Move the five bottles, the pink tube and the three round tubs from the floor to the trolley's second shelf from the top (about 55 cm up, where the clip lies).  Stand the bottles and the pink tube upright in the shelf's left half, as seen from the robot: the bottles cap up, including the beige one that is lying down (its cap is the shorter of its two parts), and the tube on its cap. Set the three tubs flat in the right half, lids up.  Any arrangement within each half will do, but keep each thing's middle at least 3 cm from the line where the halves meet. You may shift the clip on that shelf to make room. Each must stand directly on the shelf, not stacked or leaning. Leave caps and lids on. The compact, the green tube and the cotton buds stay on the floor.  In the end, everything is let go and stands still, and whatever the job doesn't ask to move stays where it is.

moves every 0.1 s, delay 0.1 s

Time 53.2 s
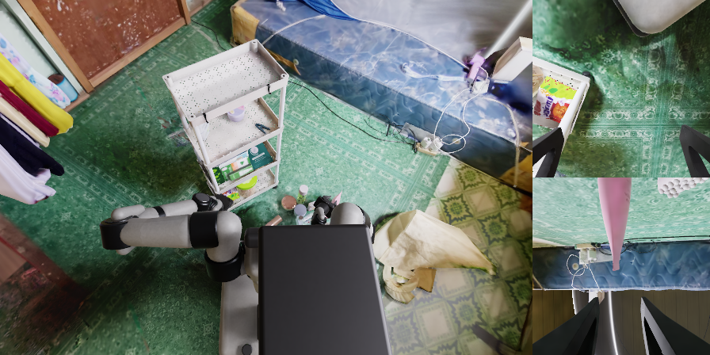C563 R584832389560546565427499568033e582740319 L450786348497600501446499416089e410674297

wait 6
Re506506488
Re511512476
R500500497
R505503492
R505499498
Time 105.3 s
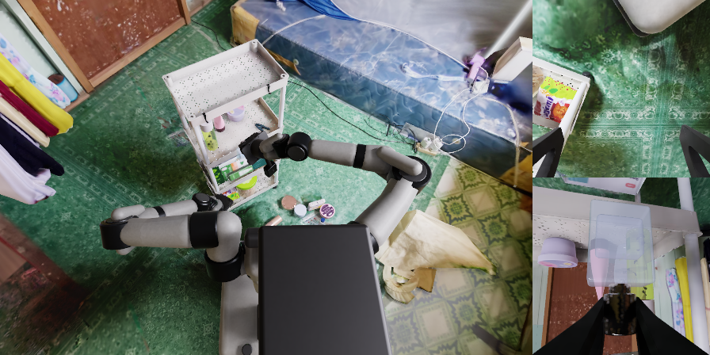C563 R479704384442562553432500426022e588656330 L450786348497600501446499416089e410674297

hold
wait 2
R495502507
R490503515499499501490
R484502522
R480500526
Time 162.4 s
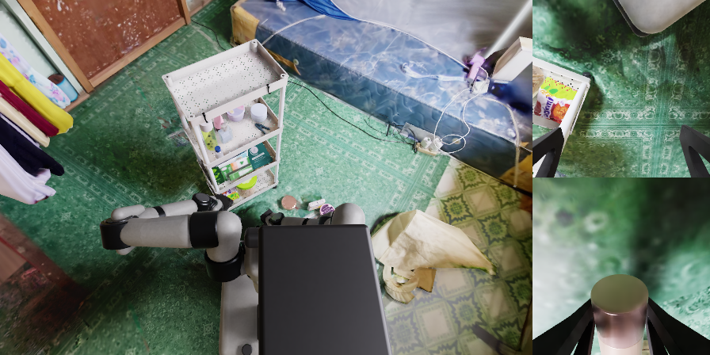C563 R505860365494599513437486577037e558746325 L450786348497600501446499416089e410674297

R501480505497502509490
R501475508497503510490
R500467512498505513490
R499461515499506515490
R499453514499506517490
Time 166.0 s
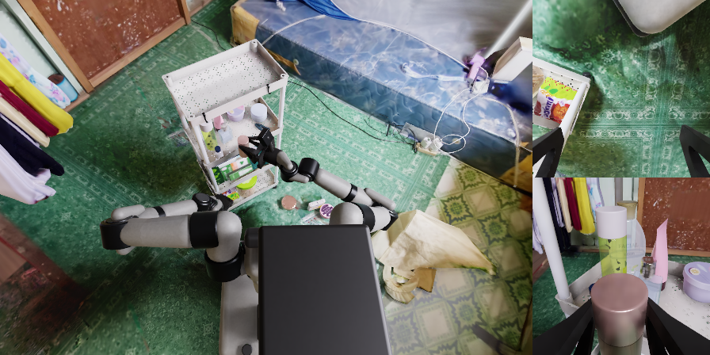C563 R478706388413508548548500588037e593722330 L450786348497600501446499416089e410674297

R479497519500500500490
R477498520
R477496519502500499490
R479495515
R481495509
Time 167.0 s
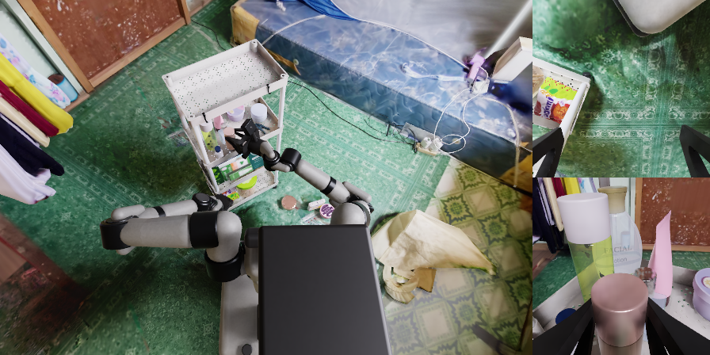C563 R465712400413510549549503587037e578728337 L450786348497600501446499416089e410674297

R500510499500500499490
R501510499e496511494
R501507500e496513493
R499505499
R497503498
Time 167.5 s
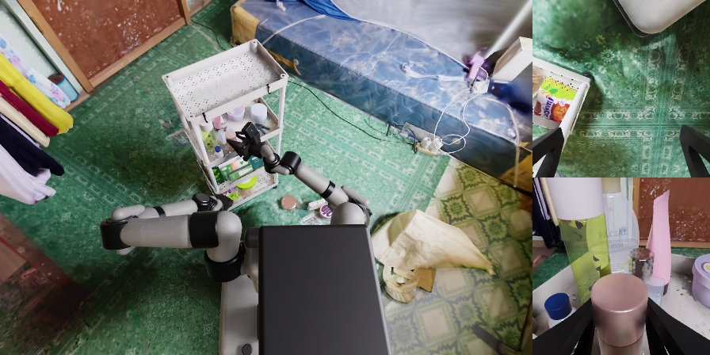C563 R465717401414511550550502587037e577732335 L450786348497600501446499416089e410674297

R499505500
R498505499500500501490
R498505499e495509495
R499505499e496508496
R500505499
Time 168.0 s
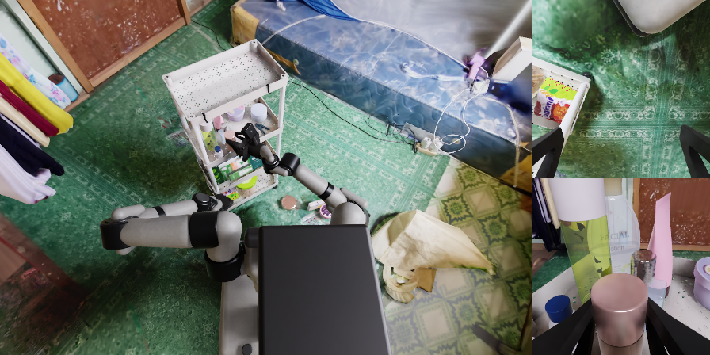C563 R465717401414509550550502586037e576733334 L450786348497600501446499416089e410674297

R500503499
R499503498
R499504498
R500503499
R500503499
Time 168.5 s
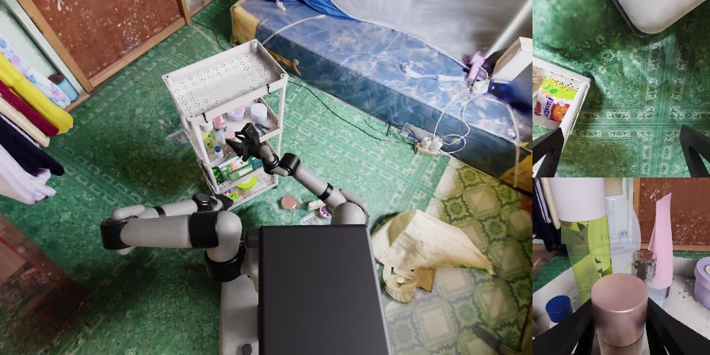C563 R465717401414509550550502587037e576734333 L450786348497600501446499416089e410674297

R500503499
R500503499
R500503500
R500502500
R500502500500500500523
R500503500500500499523
R500502500500500499521
R501496501501500501505
R500495501
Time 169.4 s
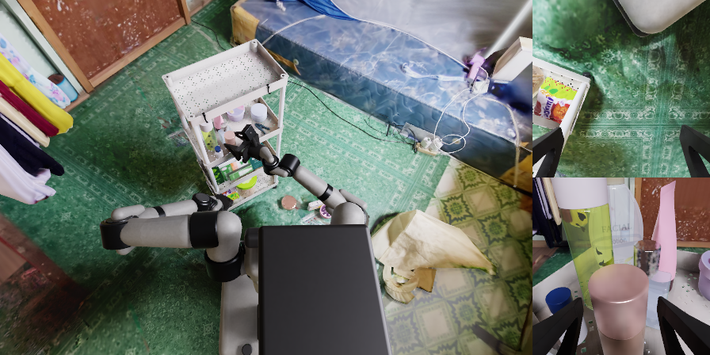C563 R464719400413511549549503587058e576735333 L450786348497600501446499416089e410674297

R500496501
R500496501
R500497501
R500498500
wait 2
R510495496500501500500
R519491492499502500500
R526491488
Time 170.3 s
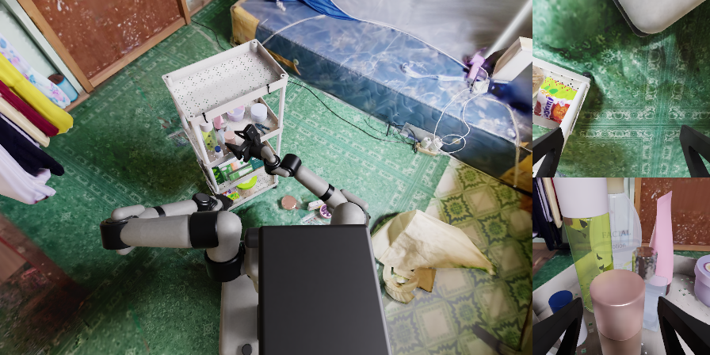C563 R467716400414509549550502587059e578734332 L450786348497600501446499416089e410674297

R527497485
R522501478499500500500e521504480
R516504472499498500500e519505478
R512508476
R513508486
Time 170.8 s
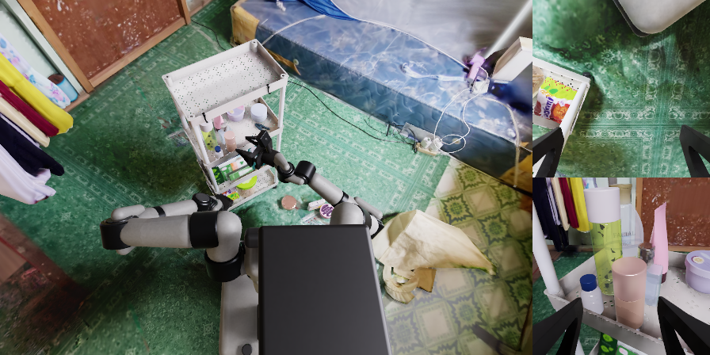C563 R477713390413508549549503587059e588735325 L450786348497600501446499416089e410674297

R516518491498502497500
R518527493497503496500
R519536499496504496500e518493484
R519536503497505496500e516491487
R519538505497505494500
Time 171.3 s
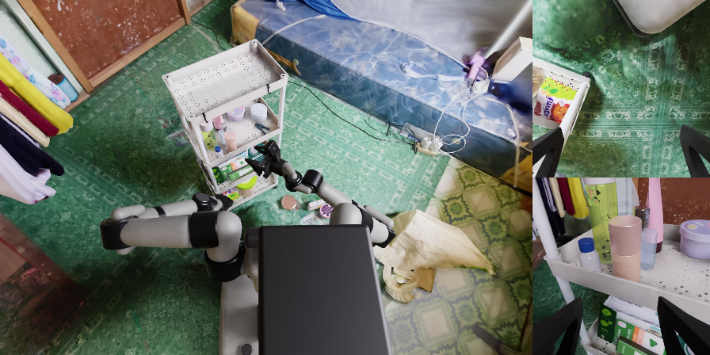C563 R485723387415513551552503586059e596734317 L450786348497600501446499416089e410674297

R514527504497504496500
R513528503496504497500
R515531504496504497500
R518539505495505495500e508495492
R513528503497504496500e507493497
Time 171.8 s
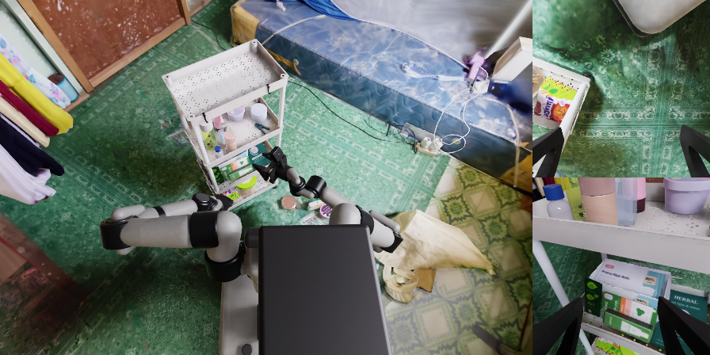C563 R492738389419521555557504582059e600732313 L450786348497600501446499416089e410674297

R512526502497504497500
R516529505497505496500
R519537505495506495500
R514529503496504496500
R514526503497504497500
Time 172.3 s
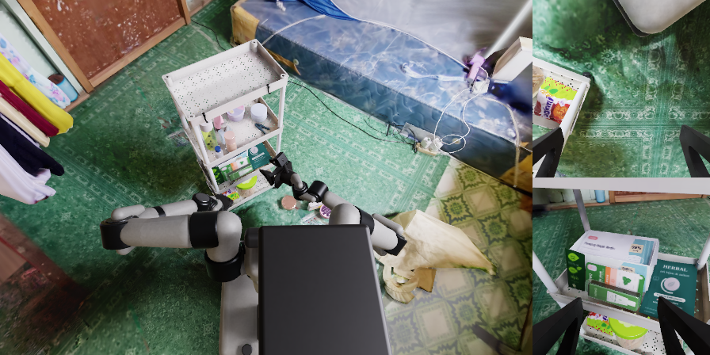C563 R498753391424530558562506578059e602731310 L450786348497600501446499416089e410674297

R516529504497505497500
R519537503495505495500
R514526502496504496500
R515524503497504497505
R518529503496505496505
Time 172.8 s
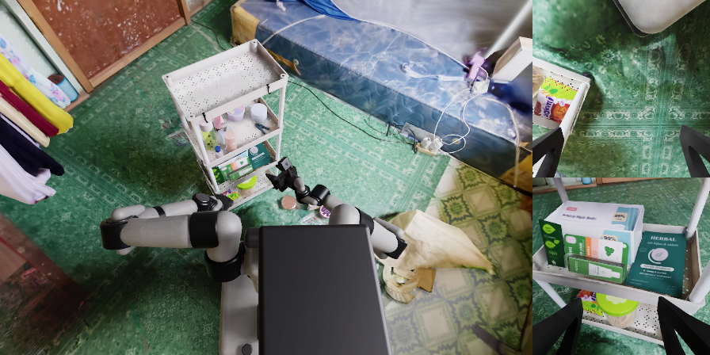C563 R504765393430537561567506574060e602733308 L450786348497600501446499416089e410674297

R521537502495506495500
R513523501497504497500
R514523501497505497506
R517527501496506497506
R522535500494507496500
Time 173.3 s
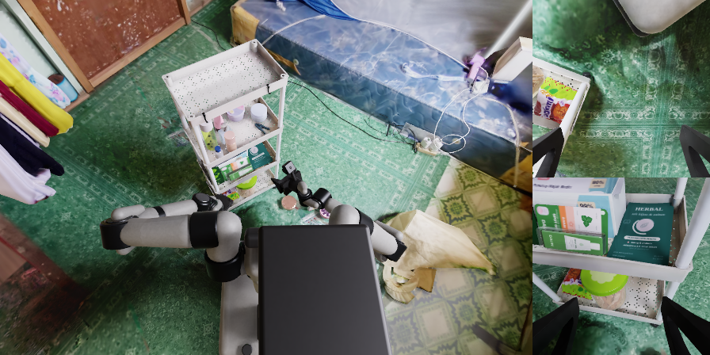C563 R512778394436544563572507569066e602734306 L450786348497600501446499416089e410674297

R514524499496504497500
R514521500496504497506e495512489
R518526500495505497506e493514487
R518534494494506497500
R511527492494503498500
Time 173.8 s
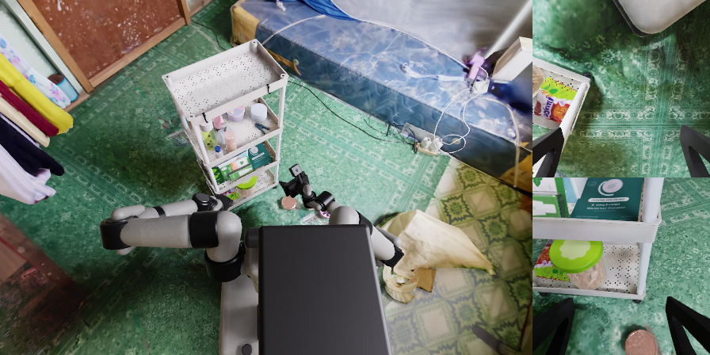C563 R522791395445552565579506561072e600738302 L450786348497600501446499416089e410674297

R515523496495504497507
R521524500496506497507
R524531497494507496500e492512489
R516523495495505498500e492513488
R513523493495505499507
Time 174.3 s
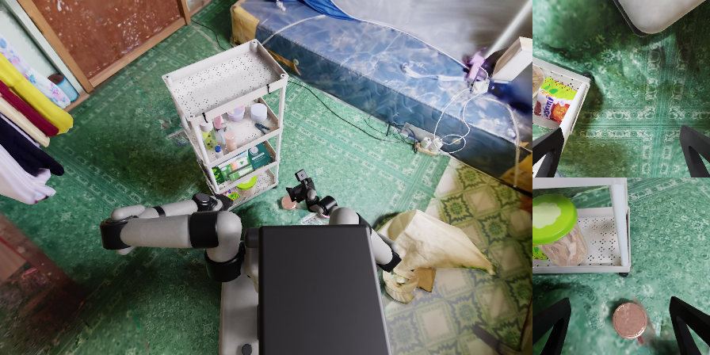C563 R532804394454560565584506554078e599741299 L450786348497600501446499416089e410674297

R517527493494506498507
R525531494493507496500
R516521495495505497500
R517519495496506498505e492510490
R521523493495507498505e490512488
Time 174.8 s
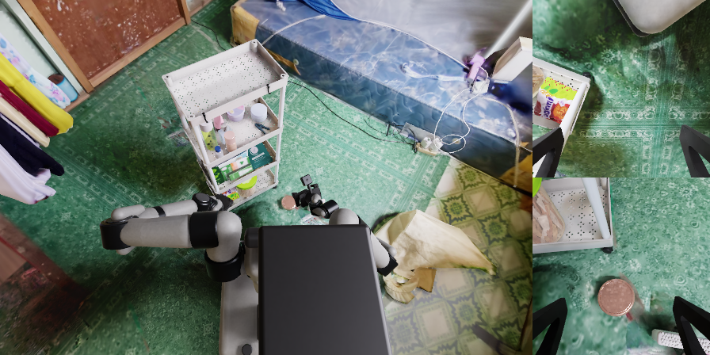C563 R541815393462567564589506546085e597744296 L450786348497600501446499416089e410674297

R523529489493507497500
R513523489494504498500
R516519493495505498500
R522522493494507498500e491509493
R527526490493508497500e489511492
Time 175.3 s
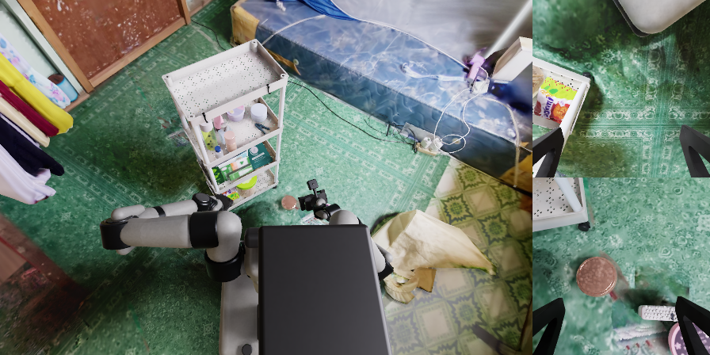C563 R551826390472574561593505536087e594747293 L450786348497600501446499416089e410674297

R514520489495505499500
R512521487494505499500
R520522489493507498500
R528524488493508497500
R518516492495506499500e490508495
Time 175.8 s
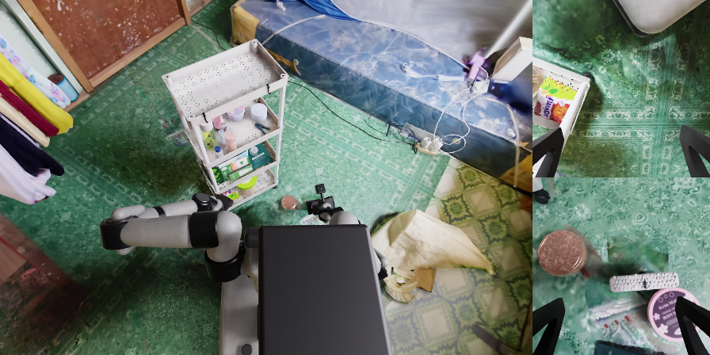C563 R563837386482581556597504525087e590750291 L450786348497600501446499416089e410674297

R517516491495506499500e488509494
R518520487494507499500
R520524483492507498500
R517518487494506499500
R512512492496505499500
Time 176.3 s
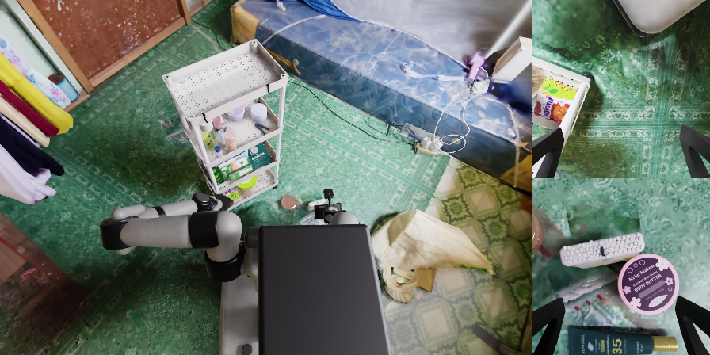C563 R574846381491586550599502514087e587753290 L450786348497600501446499416089e410674297

R512510493497505499500e491506498
R511510492496504499500e490506498
R507508493497503500500
R503509492497502500500
R504507493497502500500
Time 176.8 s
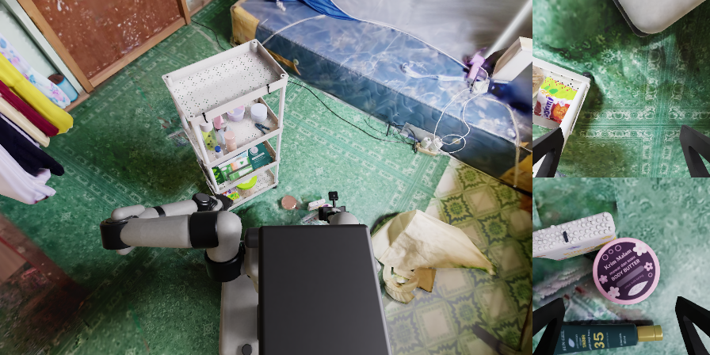C563 R580850379496589546600500507087e584755290 L450786348497600501446499416089e410674297

R505505495
R504505496498502500500
R503505496e492504499
R503504498499502500500e492505499
R501503497
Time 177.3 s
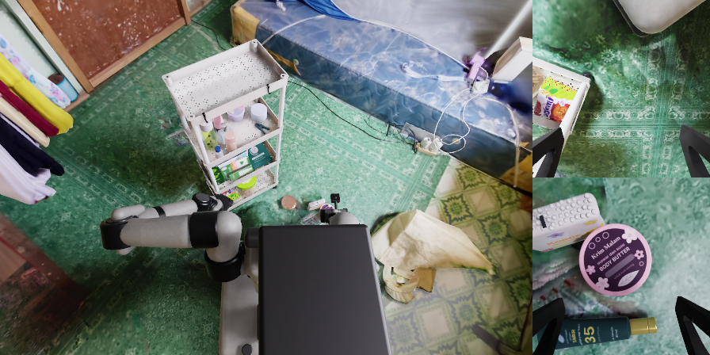C563 R584852377499590544600500504088e583755290 L450786348497600501446499416089e410674297

R497503496
R498503497
R498502497
R499502498
R499501499
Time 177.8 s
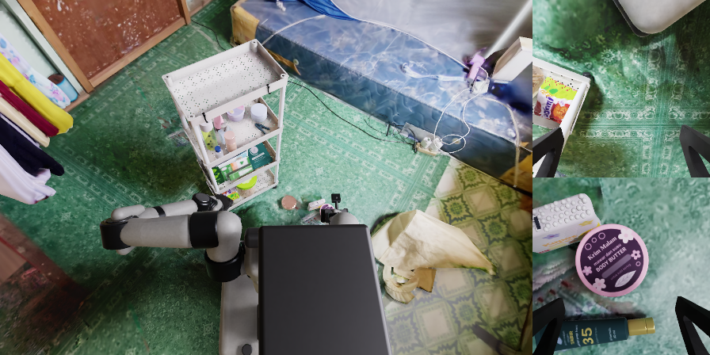C563 R584853377499590544600500503088e582756290 L450786348497600501446499416089e410674297

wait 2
R498505503502499499500
R497510506506498498500
R495511504507499500500
R495509501506500501500
R498506501505500501500
R499506500505500501500
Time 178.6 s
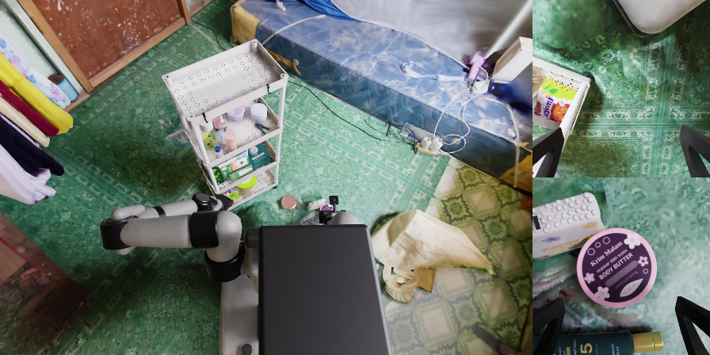C563 R582857378499586551600499504088e579757290 L450786348497600501446499416089e410674297

R500505502505500500500
R501504503505501500500
R502504507505500500500
R503503511505500500500
R502504511503500500500
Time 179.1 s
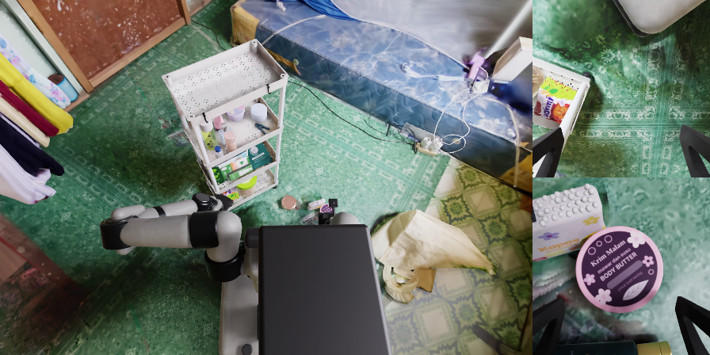C563 R582860378499582557600499504088e577758291 L450786348497600501446499416089e410674297

R501502514
R501501514
R501501513
R502500514
R501499514
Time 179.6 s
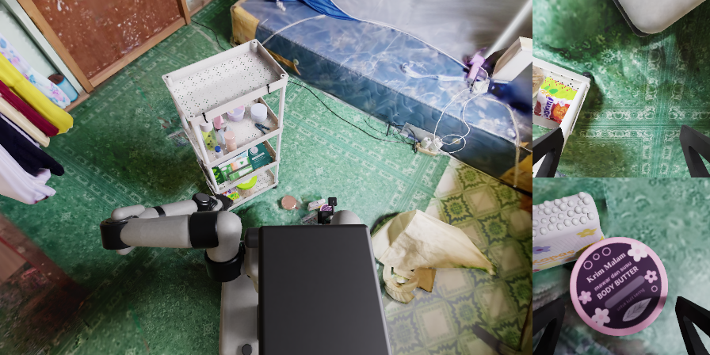C563 R582863382499581558600499504088e574758298 L450786348497600501446499416089e410674297

R501498510
R501498509
R502499508
R501499509
R500500508501500501500
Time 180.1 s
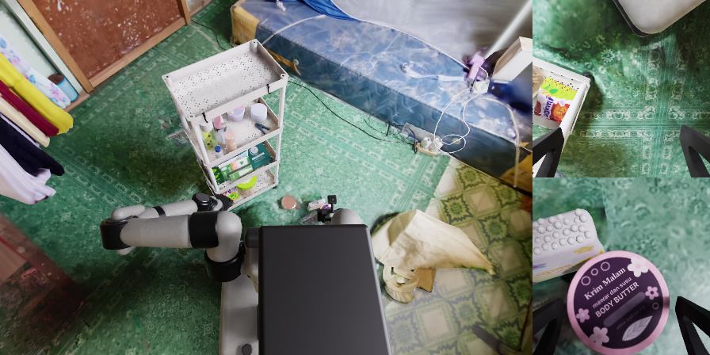C563 R582864385499581558600499504088e572758302 L450786348497600501446499416089e410674297

R499502505500501502500
R500502502
R500500503
R501498503
R502498503
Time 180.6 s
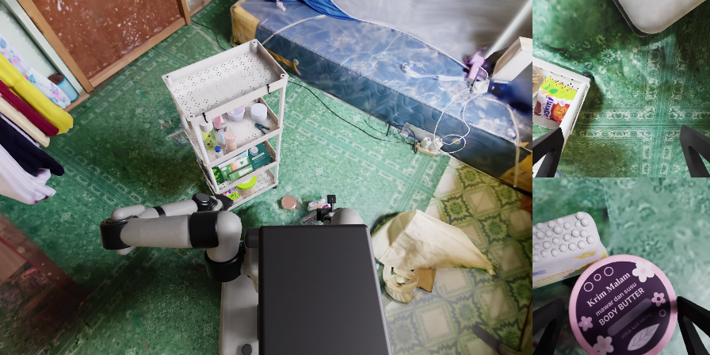C563 R581865386498582557600501503088e571757305 L450786348497600501446499416089e410674297

R502498503
R502498503
R501498503
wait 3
R501502495499501500493
R502505490498502499493
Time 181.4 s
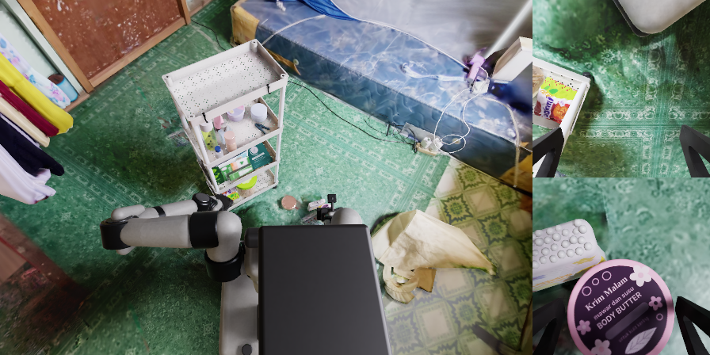C563 R581865387498581558600501503086e571757306 L450786348497600501446499416089e410674297

R503504491498502499484
R502505491498501500489
R502503495499501500493
R502502496499501499494
R502502496499501499494
R502500495499501500460
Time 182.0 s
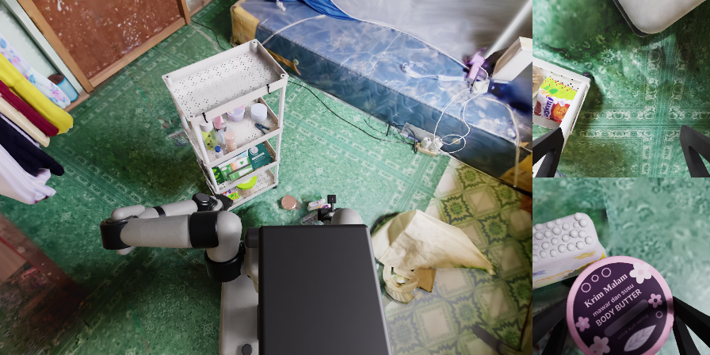C563 R581865386498582558600500503077e571757305 L450786348497600501446499416089e410674297

R502499495
R503498495
R503496497
R502494498
R502494498
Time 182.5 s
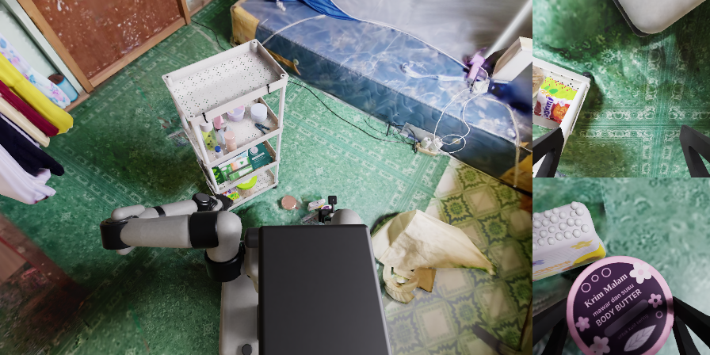C563 R582864384498582557600501502076e572758301 L450786348497600501446499416089e410674297

R502494497
R502494496
R503492496
R503492496
R501491496500497501490
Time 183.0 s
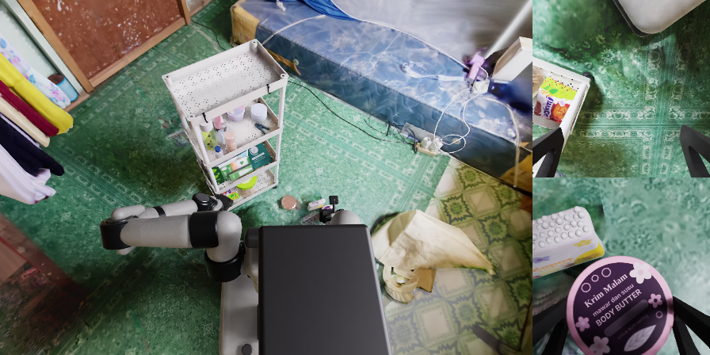C563 R583861383498582557600501502076e575758296 L450786348497600501446499416089e410674297

R498490495500495502490
R499488495500493502490
R499487494500493502490
R498484493500492502490
R496482493500491502490
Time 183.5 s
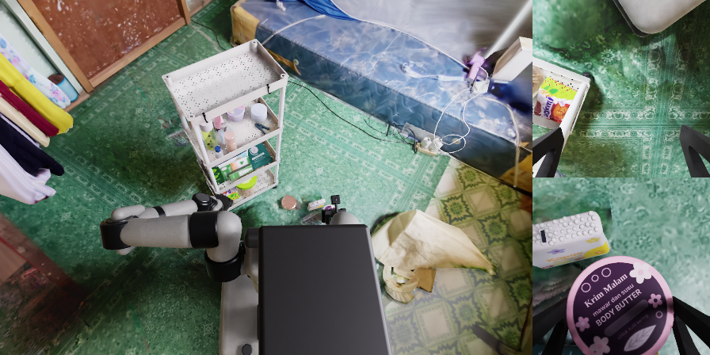C563 R583855381492582557599502511076e582756290 L450786348497600501446499416089e410674297

R497478495500489502490
R499473496500489502490
R497467498500488503490
R494462500501487503490
R488454503500485504490e524481490
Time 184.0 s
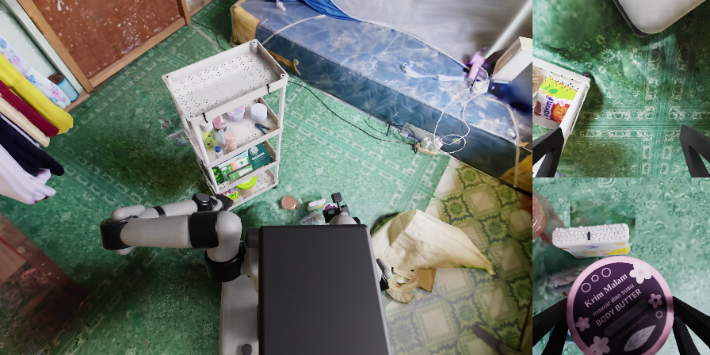C563 R581841378477581554595507530076e592750283 L450786348497600501446499416089e410674297

R482449504499484505490e523480493
R477446506500486506490
R476446508500487506490
R474447508499488506490
R472448507498489506490
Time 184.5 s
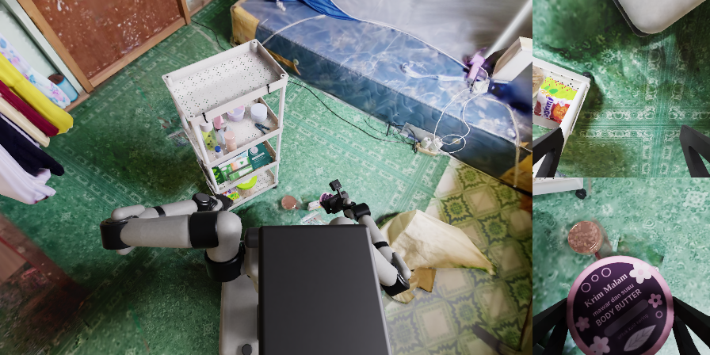C563 R571815381458578546584515551076e603740282 L450786348497600501446499416089e410674297

R472445510499490506490
R472444511500491506490
R471445510500491506490
R470445508499492506490
R471444508499492506490e502495520
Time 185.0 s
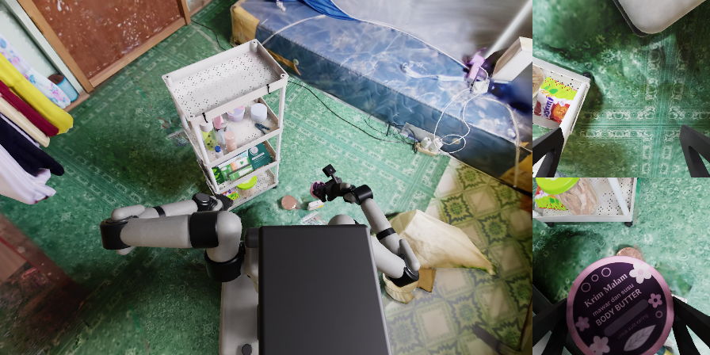C563 R557789384444575536574525563076e608734289 L450786348497600501446499416089e410674297

R470443508500492506490
R469442507501493506490
R468442506501493506490
R468442505501493505490
R468443503501492504490
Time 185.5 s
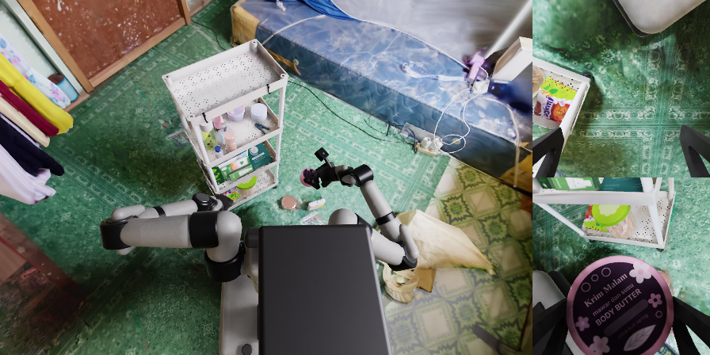C563 R543763386433570526563533571076e608732300 L450786348497600501446499416089e410674297

R467443501502492503490
R467444501503493502490
R464444499504492501490e492484538
R462445499505491501490e490480541
R463448501506492497490
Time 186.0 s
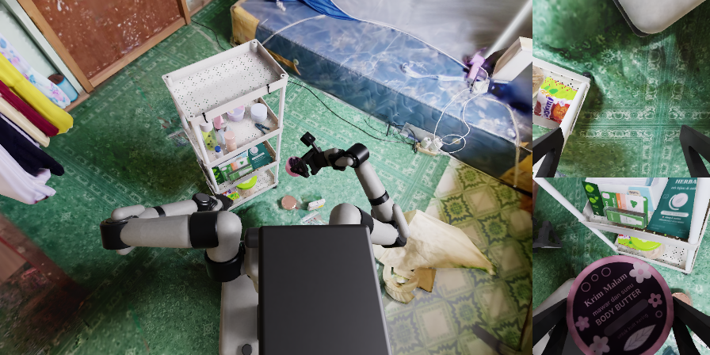C563 R526737384428567517551535579076e602727317 L450786348497600501446499416089e410674297

R461451502507493495490
R454457502509493495490e486463540
R458464508512496493490
R470478510511499492490
R478486510509501495490e499463513
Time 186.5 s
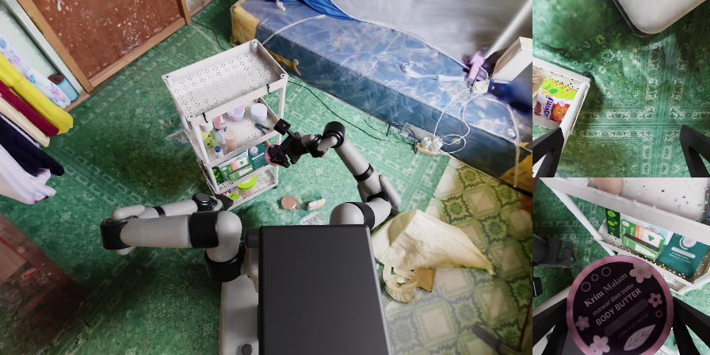C563 R506719385433572520546518587076e594714336 L450786348497600501446499416089e410674297

R483492508507501497490e503465507
R491494508506502495490
R494494507504502497490
R495496505504501498490
R495498506504501498490
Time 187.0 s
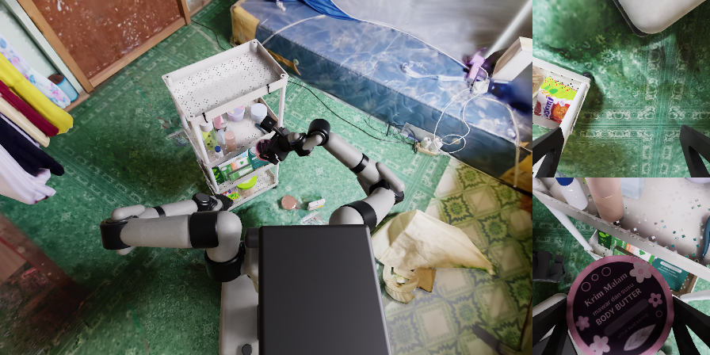C563 R498716388437573527547508588076e593701340 L450786348497600501446499416089e410674297

R495500505504501498490e503476499
R496498505504502498490e504474498
R498496506504502498490
R496496506504501498490
R496499504503501498490e500480499
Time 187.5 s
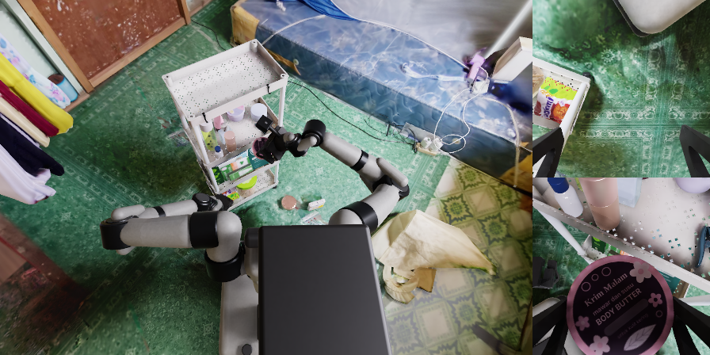C563 R496716389439573531548503587076e593694340 L450786348497600501446499416089e410674297

R497498503e502482498
R502495503
R502497503
hold
hold
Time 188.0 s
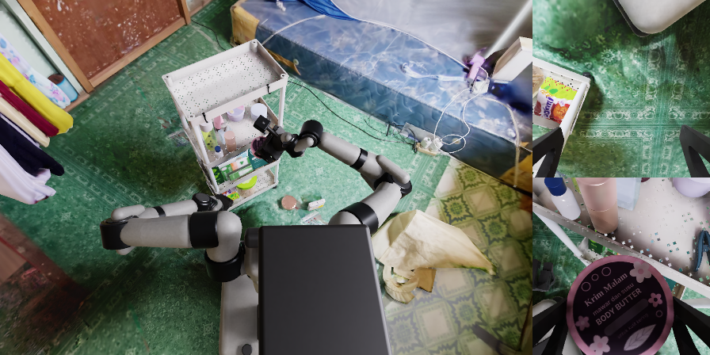C563 R495716390440573533549500587076e593689340 L450786348497600501446499416089e410674297

R496499506500499500490
R492499511
R487499520e486488509
R483499525500501500490e481484511
R483497531501504500490
R480495532501504501490
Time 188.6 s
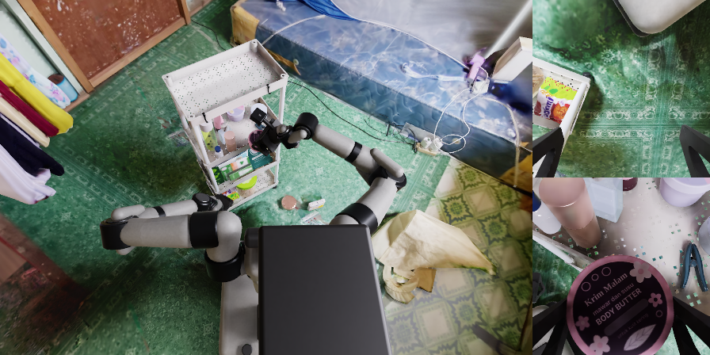C563 R491717400442574534551501586076e587686343 L450786348497600501446499416089e410674297

R485497519
R485498516500502500490e483489507
R482497522500503500490e478486509
R481497522
R481497515501501501490
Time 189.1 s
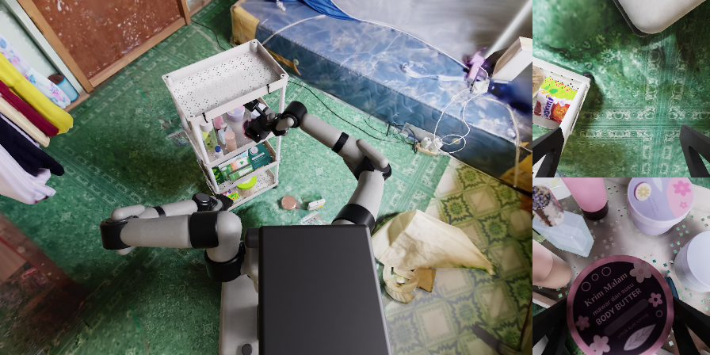C563 R485717413445574538557500582076e577683349 L450786348497600501446499416089e410674297

R487505509499501499490
R491510506498501498490
R495515502498500497490e490494502
R496518498497499496490e492493501
R496513498498499497490
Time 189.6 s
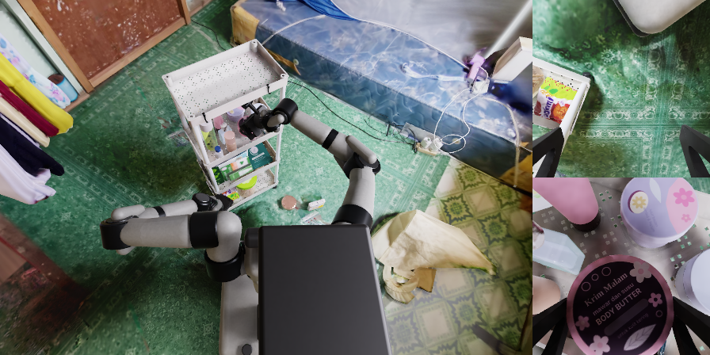C563 R481722417448577537559500581076e570682351 L450786348497600501446499416089e410674297

R495507499498499499490
R496505498
R499506500500500499490
R499507500
R500508500e497494499
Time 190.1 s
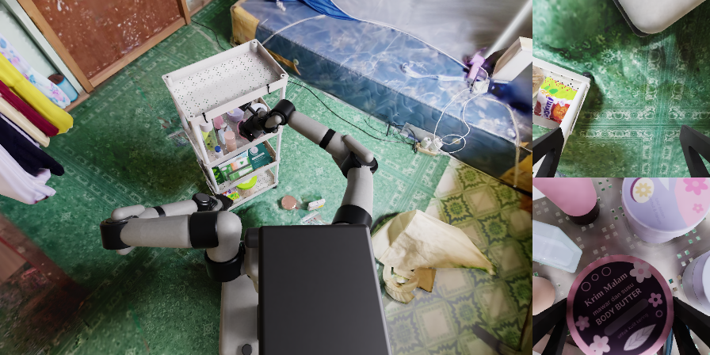C563 R480725417449579536558501581076e568681351 L450786348497600501446499416089e410674297

R499507501500501499490e497492499
R500504501
R501505501
R499504499
R499504499
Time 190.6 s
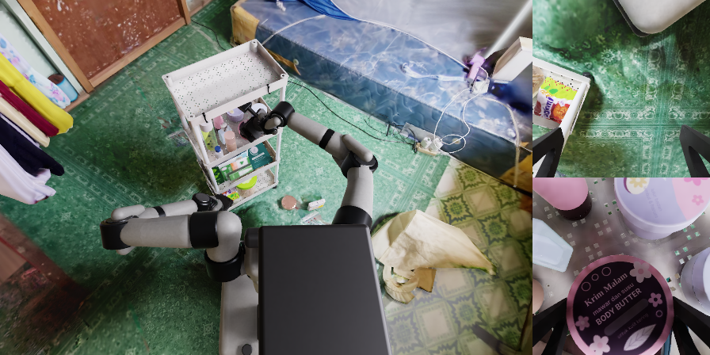C563 R481727418451579537559499580076e567680351 L450786348497600501446499416089e410674297

R499504498
R499504498
R499503498
R499503498
R499503498
R499503499
R499502499
R502499499500501499515
R505496499501502498515
R510490496501502498513
R513484491
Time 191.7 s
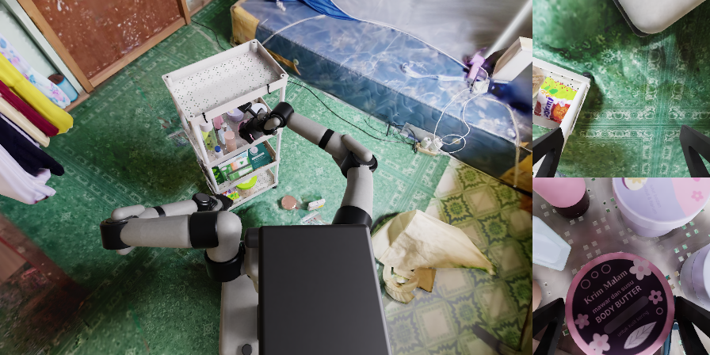C563 R481728417452579537560499580088e568679350 L450786348497600501446499416089e410674297

R519480490e519478488
R522479489501501501500e521474485
R518482487502498502500
R513489485501497503500
R509497479501495504500
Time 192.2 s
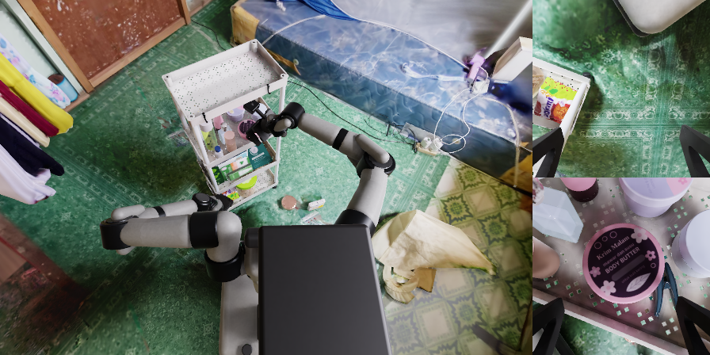C563 R489721411451579537559498581089e576672346 L450786348497600501446499416089e410674297

R507501477502494504500
R507501481502495503500e518491485
R506499492e508488490
R504494494503499501500
R499491492503498502500
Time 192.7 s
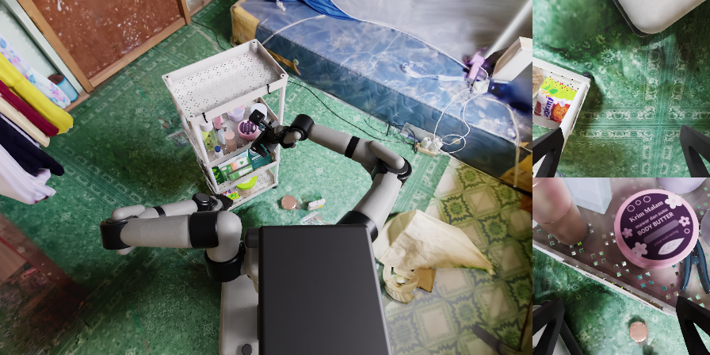C563 R491723401444576533552501585089e585670340 L450786348497600501446499416089e410674297

R501496490502497501500
R503497494
R502496495502499501500
R502497495502499501500e504491493
R502497496502498501500e503490493
